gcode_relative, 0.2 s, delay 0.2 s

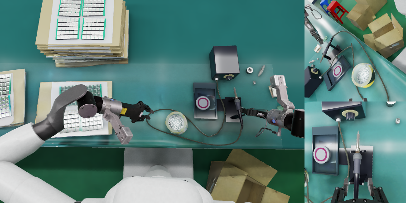R 336 -369 125, 34 23 -91, 1 -97 -25, 40. L 310 43 164, -4 -77 -63, -68 49 -55, 24. Camera 168 7 992, 23 3 -97, 1 -100 -2

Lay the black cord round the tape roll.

T1 G91 G1 X-2.0 Y-1.6 Z7.2 A0.0 B-0.1 C0.0 S41.7
T2 G91 G1 X0.0 Y0.0 Z0.0 A0.0 B0.0 C0.0 S24.7
